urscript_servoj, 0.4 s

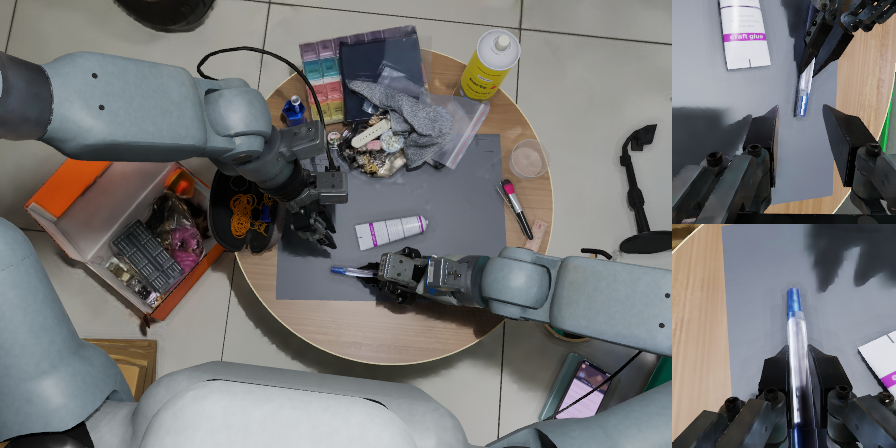R joints -149 -31 62 123 46 0 -7, 239 -53 12, 3 70 -71, 100 -4 1, 13. L joints 125 65 -61 -110 -100 19 31, 284 3 90, -32 -45 -83, -89 -14 42, 29. Camera 142 -20 1064, 17 2 -99, 12 -99 0
servoj([-2.5919, -0.5439, 1.0868, 2.1454, 0.8063, 0.0027, -0.1223]) # right
rq_move(222) # right
servoj([2.1813, 1.1404, -1.0665, -1.9151, -1.7432, 0.3326, 0.5352]) # left
rq_move(182) # left

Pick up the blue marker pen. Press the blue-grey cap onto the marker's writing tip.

servoj([-2.5903, -0.5465, 1.0885, 2.1440, 0.8138, -0.0042, -0.1279]) # right
rq_move(182) # right
servoj([2.1794, 1.1296, -1.0711, -1.9291, -1.7505, 0.3143, 0.4988]) # left
rq_move(181) # left
